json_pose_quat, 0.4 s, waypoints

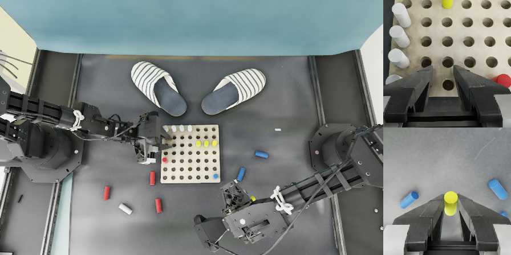R -156 -143 63, 18 -28 -94, 86 51 1, 11. L 28 92 29, 2 -71 -71, -100 -3 1, 22. Camera -156 2 783, 30 2 -95, 2 -100 -1
{"right": {"position": [-0.156, -0.143, 0.063], "rotation": [0.148, 0.492, 0.855, -0.076], "gripper": 0.011}, "left": {"position": [0.028, 0.092, 0.029], "rotation": [0.270, 0.664, -0.642, 0.273], "gripper": 0.022}}

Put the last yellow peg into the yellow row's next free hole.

{"right": {"position": [-0.098, -0.093, 0.128], "rotation": [-0.079, 0.576, 0.802, 0.137], "gripper": 0.000}, "left": {"position": [0.026, 0.096, 0.024], "rotation": [0.264, 0.666, -0.645, 0.265]}}
